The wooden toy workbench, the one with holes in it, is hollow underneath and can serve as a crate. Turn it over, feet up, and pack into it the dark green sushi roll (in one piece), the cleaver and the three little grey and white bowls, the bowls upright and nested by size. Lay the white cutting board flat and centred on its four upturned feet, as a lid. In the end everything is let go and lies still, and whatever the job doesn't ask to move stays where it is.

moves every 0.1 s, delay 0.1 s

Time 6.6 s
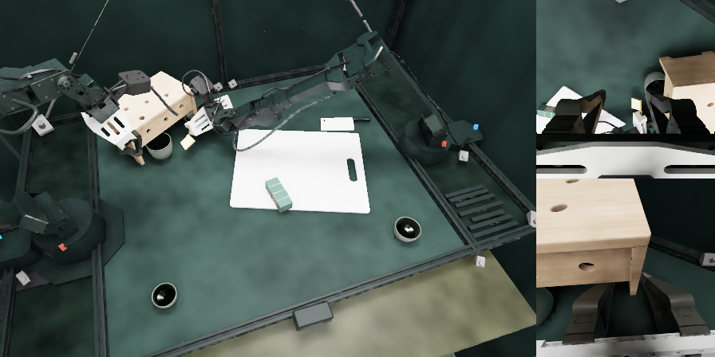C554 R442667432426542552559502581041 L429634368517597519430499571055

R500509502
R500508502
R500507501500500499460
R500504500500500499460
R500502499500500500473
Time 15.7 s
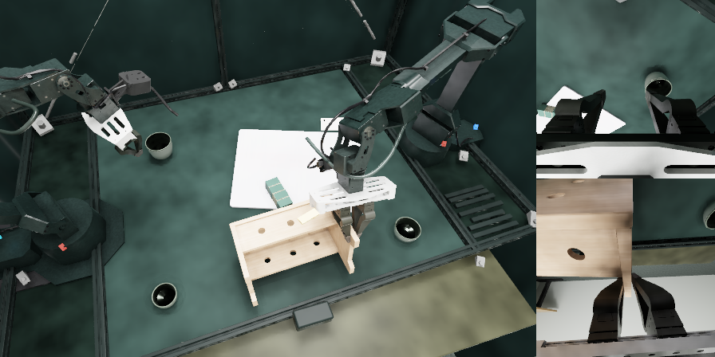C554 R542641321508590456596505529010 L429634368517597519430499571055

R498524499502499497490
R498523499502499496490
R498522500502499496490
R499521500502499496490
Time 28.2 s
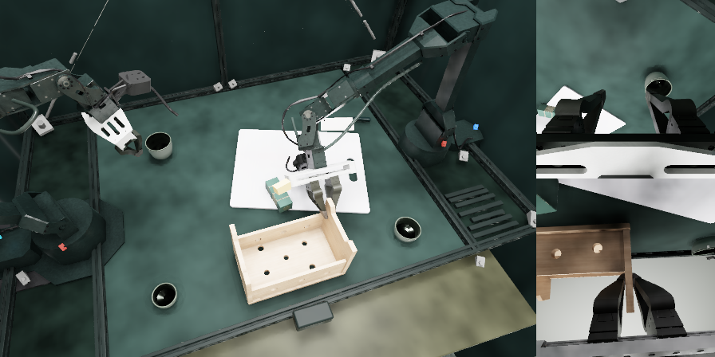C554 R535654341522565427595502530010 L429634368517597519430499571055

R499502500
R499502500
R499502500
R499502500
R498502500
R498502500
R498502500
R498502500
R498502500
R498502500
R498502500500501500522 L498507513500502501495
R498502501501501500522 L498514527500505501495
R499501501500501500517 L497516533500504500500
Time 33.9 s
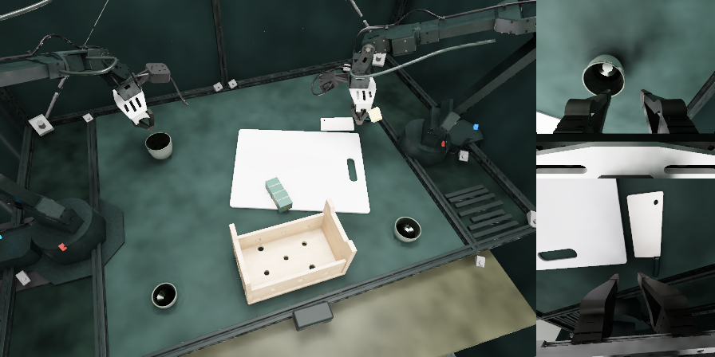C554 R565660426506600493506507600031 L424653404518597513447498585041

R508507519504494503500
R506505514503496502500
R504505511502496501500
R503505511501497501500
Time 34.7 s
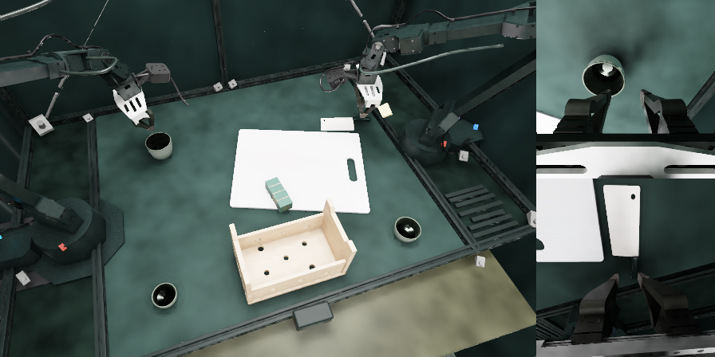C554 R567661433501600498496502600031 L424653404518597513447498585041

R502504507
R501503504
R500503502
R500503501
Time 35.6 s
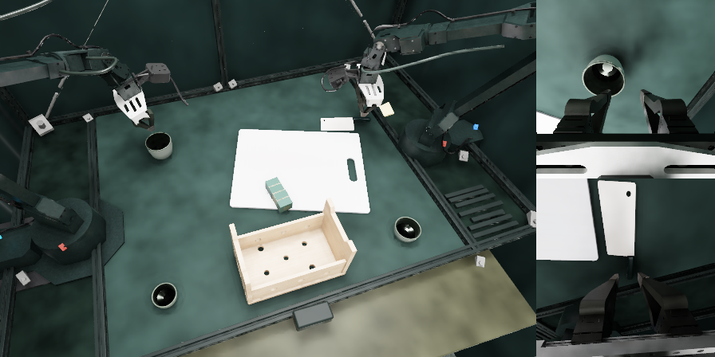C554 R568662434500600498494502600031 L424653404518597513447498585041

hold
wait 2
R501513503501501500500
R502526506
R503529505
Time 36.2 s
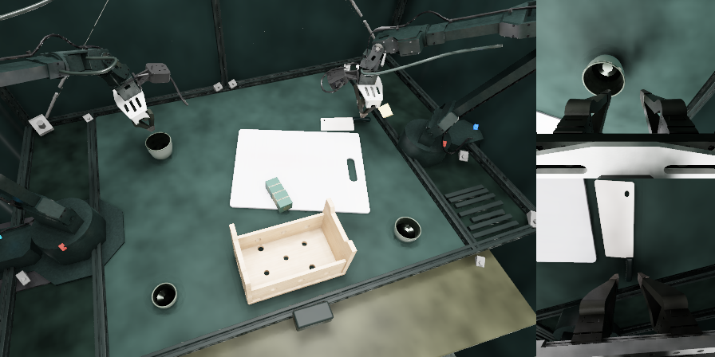C554 R568666436500600499495501600031 L424653404518597513447498585041

R503527503
R502516500
R501507499
R501502499
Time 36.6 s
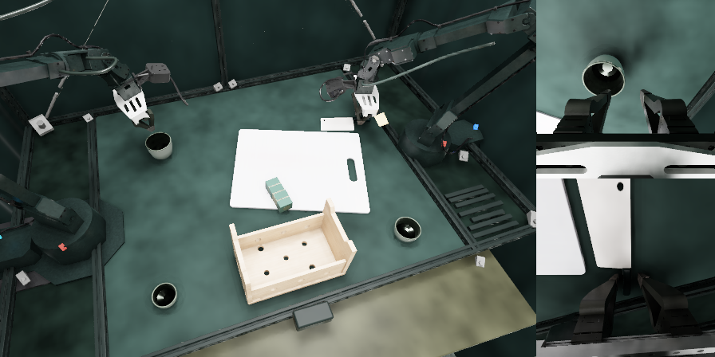C554 R568673437500600499495501600031 L424653404518597513447498585041

R501501499
R501501499
R501501499
R501501499500500499492
R501500499500500499492
R500500499500500499484
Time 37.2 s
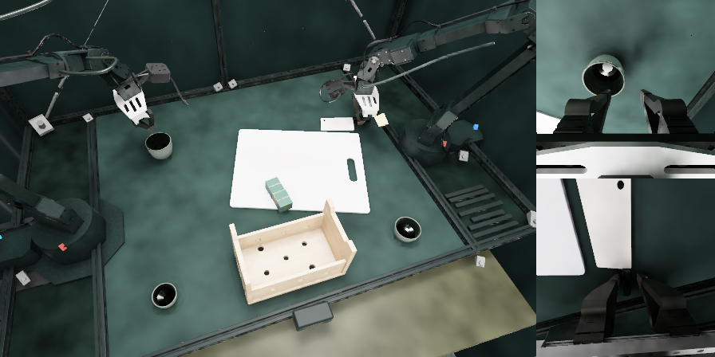C554 R569673437501600499495501600024 L424653404518597513447498585041

R500500499500500500485
R500500499500500500487
R500500499500500500490
R500500499500500500491
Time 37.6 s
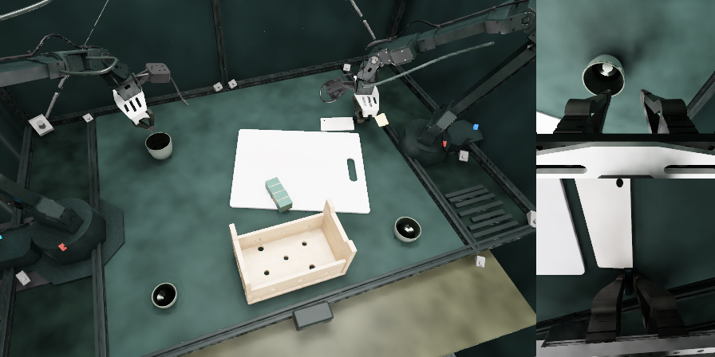C554 R569673436501600499496501600012 L424653404518597513447498585041

R500500499500500500495
R500500499500500500495
R500486500500500500495
R499472500
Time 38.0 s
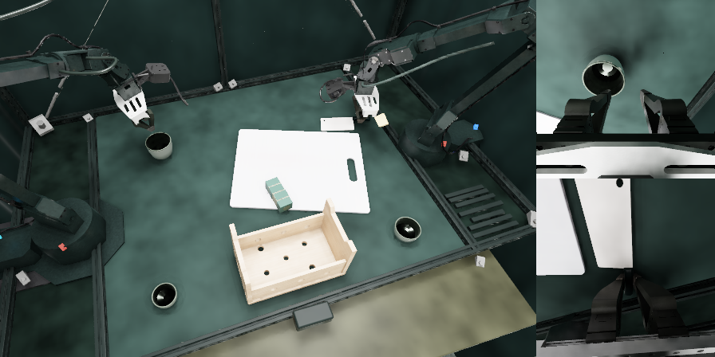C554 R569672436502600499495501600012 L424653404518597513447498585041

R497465502
R496465503
R496477503
R496488503
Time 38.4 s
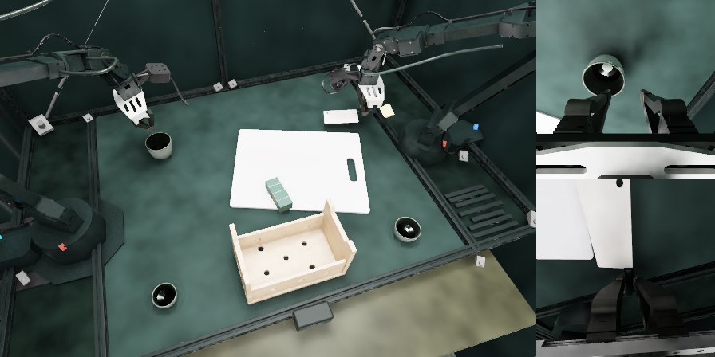C554 R570663435502600499495502600012 L424653404518597513447498585041

R495493503
R495495504
R495495504
R495495504
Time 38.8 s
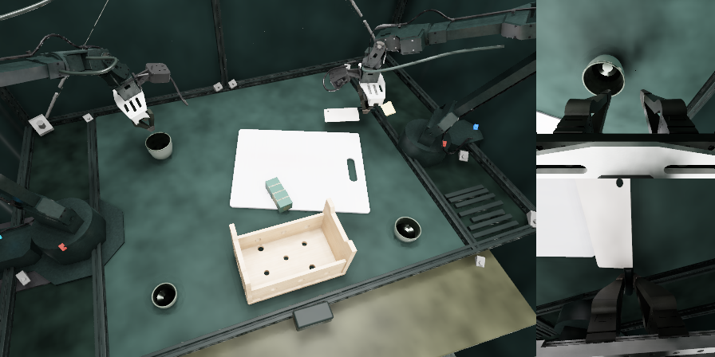C554 R569662436502600499495501600012 L424653404518597513447498585041

R497497503
R498498502
hold
hold
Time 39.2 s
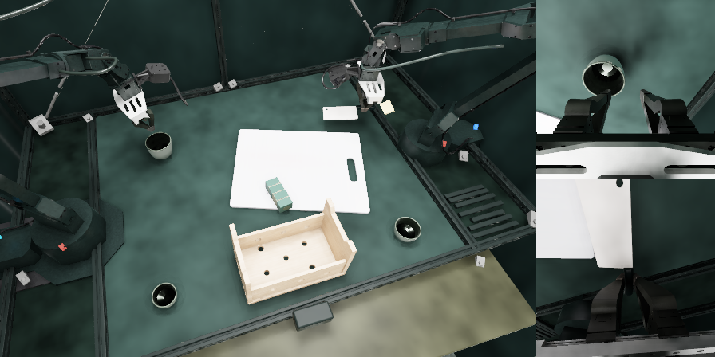C554 R569660436501600500495501600012 L424653404518597513447498585040

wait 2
R500480501501498500490
R500460501502497500490
R498445494503495499490
R495439488504493499490
R490453477503493499490
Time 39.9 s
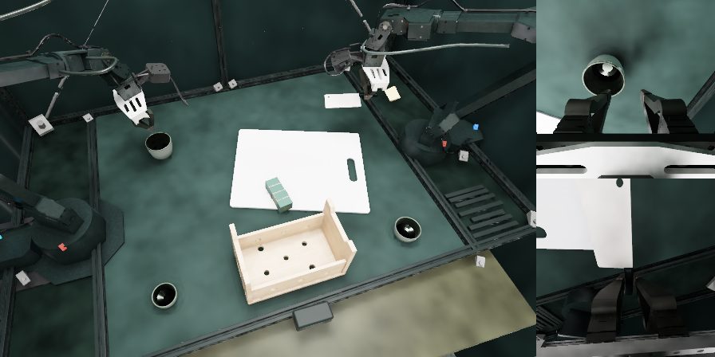C554 R568645435501600503491498600012 L424653404518597513447498585040

R486468471503494499490
R484478467503494499490
R489486477502495499490
R488493476502496499490
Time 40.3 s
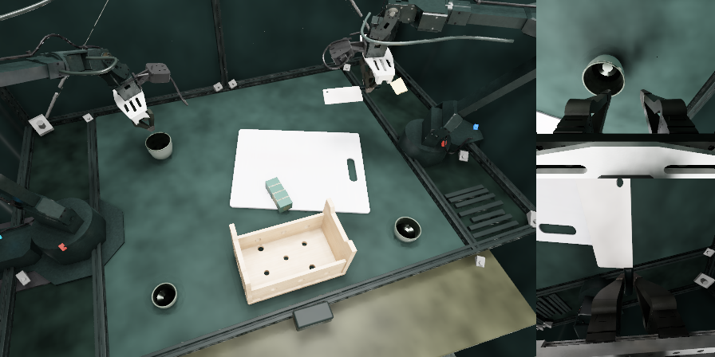C554 R563635424500600506483495598012 L424653404518597513447498585040

R486498472502497499490
R481500464502495499490
R486500473502496499490
R487501474502497499490
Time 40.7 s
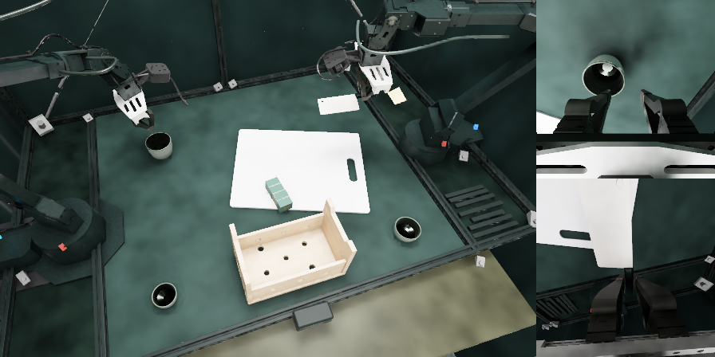C554 R559634414501600507480493598012 L424653404518597513447498585040

R484500471502497500490
R481501464502495500490
R486501473502496500490
R486500473502497500490
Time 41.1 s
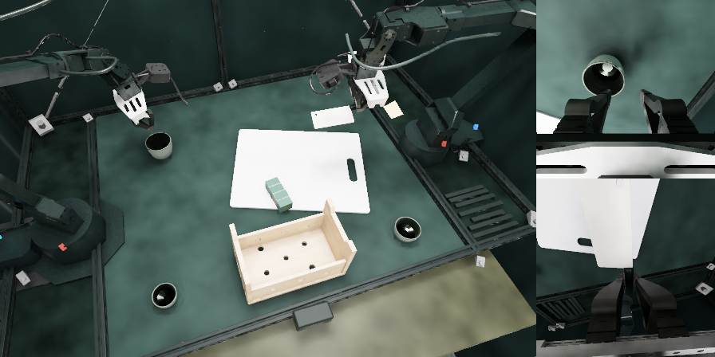C554 R554634402501600509477491597012 L424653404518597513447498585040

R484500470502497500490
R481500464503496500490
R486500473502497500490
R486501473502497500490
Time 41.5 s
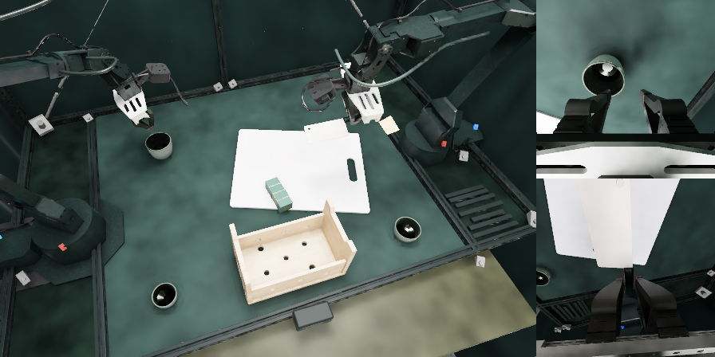C554 R549634392500599511473489596012 L424653404518597513447498585040

R483500470502497500490
R481500463502496500490
R487500473502497500490
R487499474502497500490
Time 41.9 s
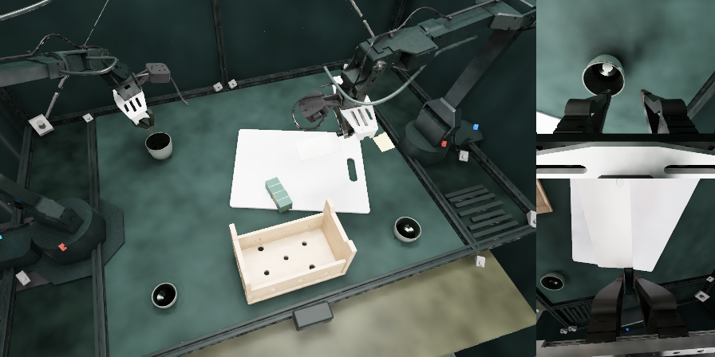C554 R544635381500599513470488595012 L424653404518597513447498585040

R484499471503497500490
R482499464503497500490
R487499473502497500490
R487499473502497501490
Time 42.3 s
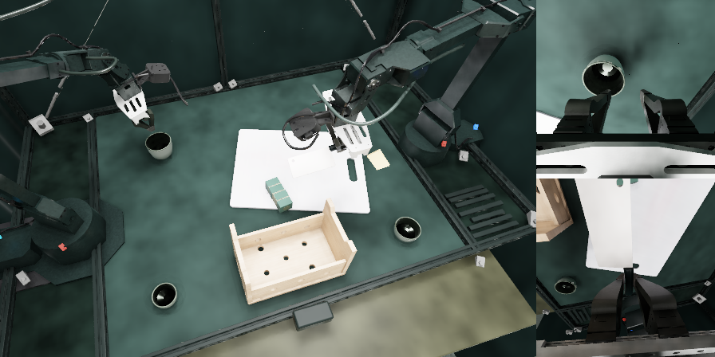C554 R539635371501599515466486593012 L424653404518597513447498585040

R484498471502498501490
R482498464502497501490
R487498473502497501490
R487498474502497500490
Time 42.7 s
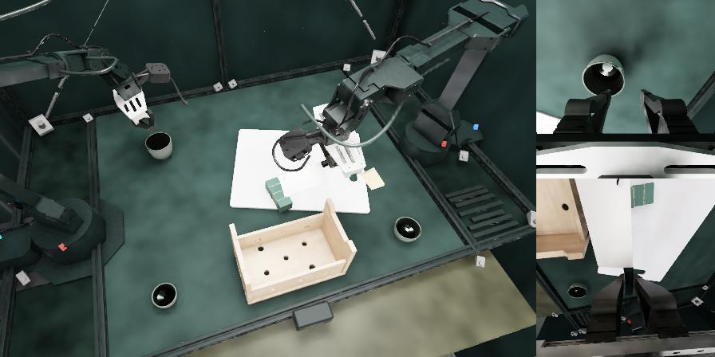C554 R534635360500599517463484592012 L424653404518597513447498585040

R484497470502497501490
R482497465502497501490
R488497473
R487497474501498501490
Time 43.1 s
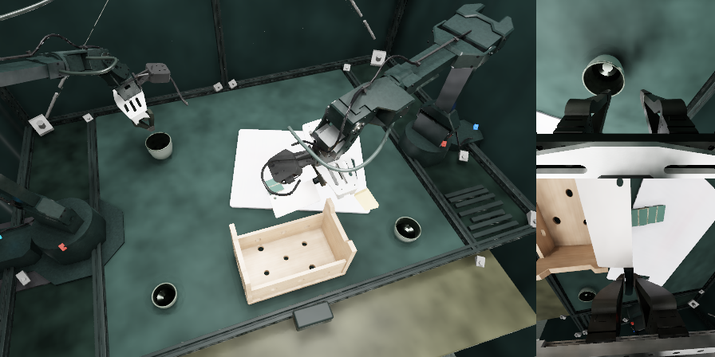C554 R529635349500598519460482590012 L424653404518597513447498585040

R484496471502498501490
R482496465502497501490
R488495474502498501490
R489504476501497501490
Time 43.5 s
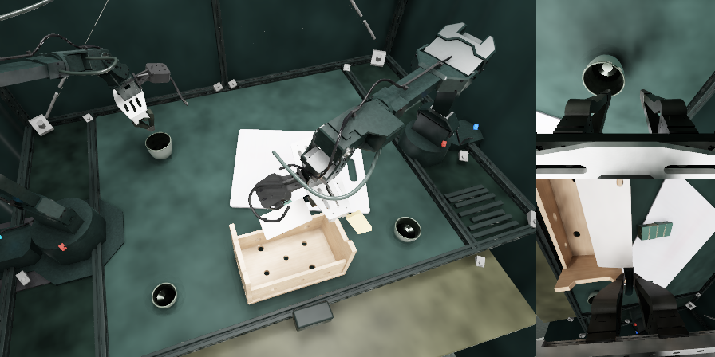C554 R524636338500598521457481588012 L424653404518597513447498585040

R488513477502496501490
R487517477502496501490
R492523485502496502490
R497528493501497502490
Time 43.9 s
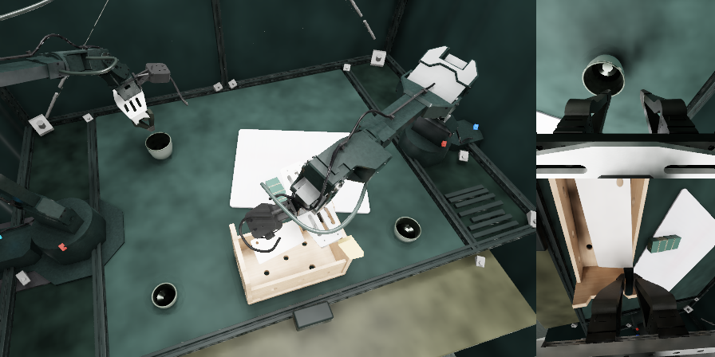C554 R521643330499597524453479586012 L424653404518597513447498585040

R499532500501497501490
R500533503
R501529503
R501523503
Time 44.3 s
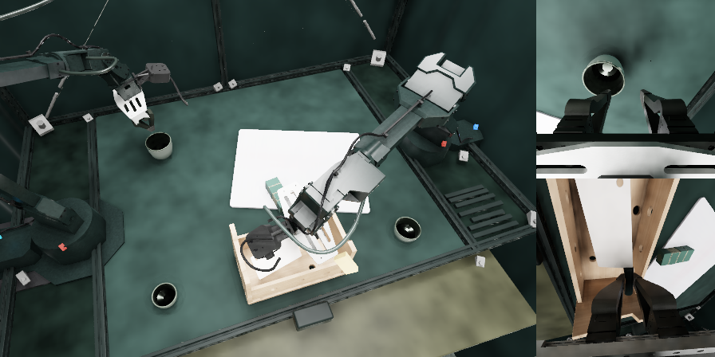C554 R520655330498597524451478584012 L424653404518597513447498585040

R501518502
R502511502
R501509502
R501507502
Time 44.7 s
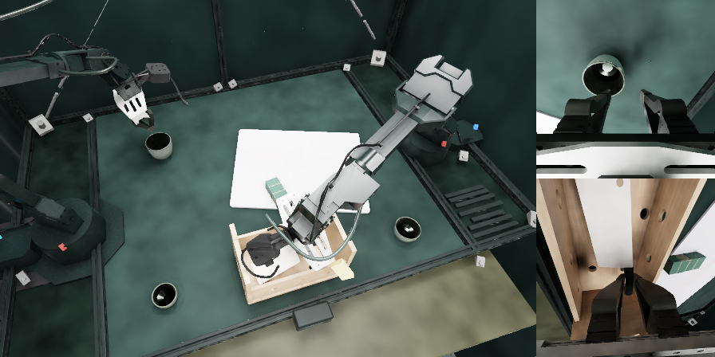C554 R520661330498597524451478584012 L424653404518597513447498585040

R502507502
R502506502
R501505503
R502506503
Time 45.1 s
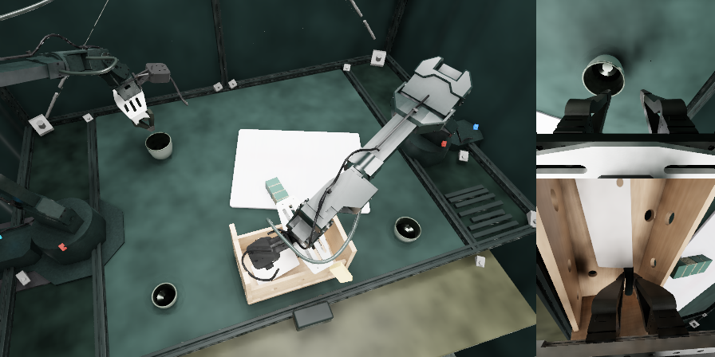C554 R520665330498597524451478584012 L424653404518597513447498585040

R502504503
R502501502
R502500502
R501499502
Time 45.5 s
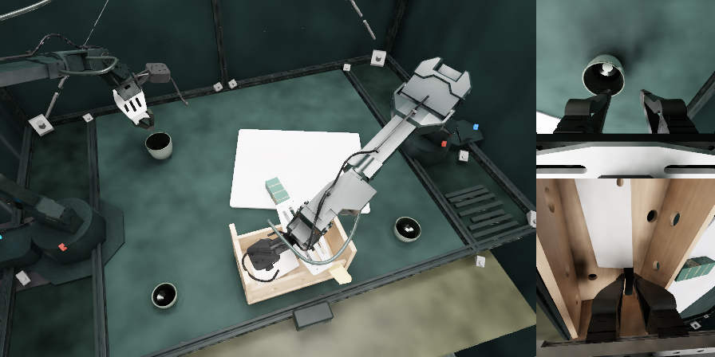C554 R520666330498597524451478584012 L424653404518597513447498585040

R502499502
R502498502
R501497501
R501496501
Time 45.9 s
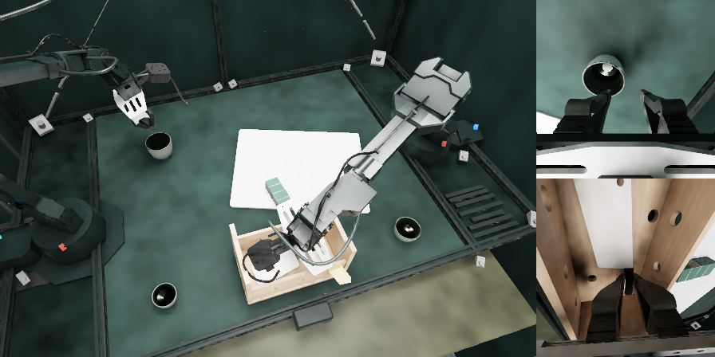C554 R520667330497597525451477584012 L424653404518597513447498585040

R500496501
R500496500
R499496500
R500496499
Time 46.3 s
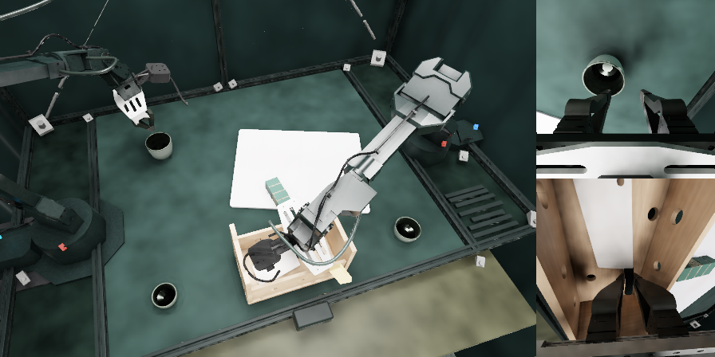C554 R521667330498597525451477584012 L424653404518597513447498585040

R499496499
R499498500
hold
hold
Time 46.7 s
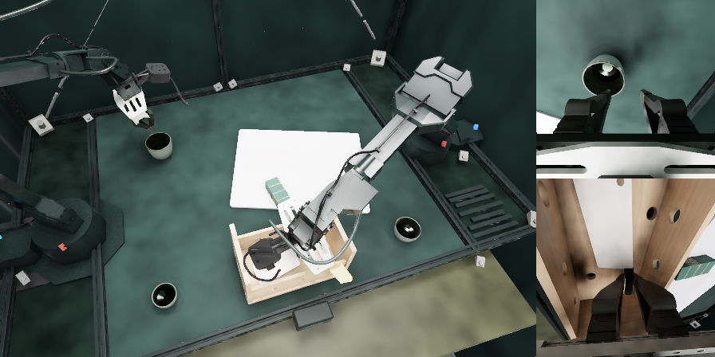C554 R521666330498597525451477584012 L424653404518597513447498585040

hold
R500499500500500501514
R500499500500500501509
R499500500500500500506
hold
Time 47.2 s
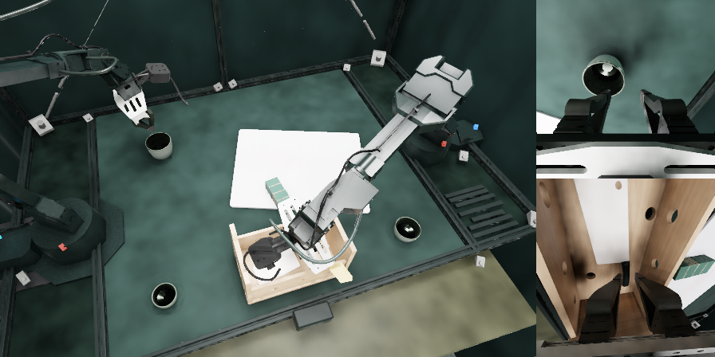C554 R520666330497597525451477584021 L424653404518597513447498585040

hold
hold
R500484496
R501468493
R501449495
